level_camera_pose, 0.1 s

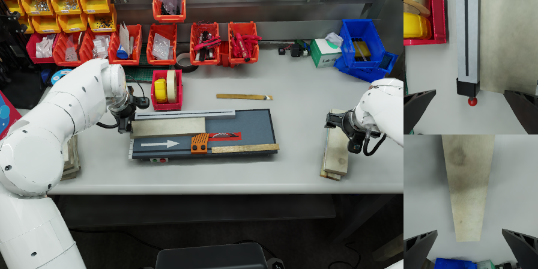R 399 763 546, 13 89 43, -96 0 30, 80. L -266 789 631, -3 93 36, 2 36 -93, 81. Camera 874, -3 82 57, 100 4 0
R600691387513589543404500530080 L433697408497593536502536407081

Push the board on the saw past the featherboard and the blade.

R600691387513589543404500530081 L443698407501593536502536407081
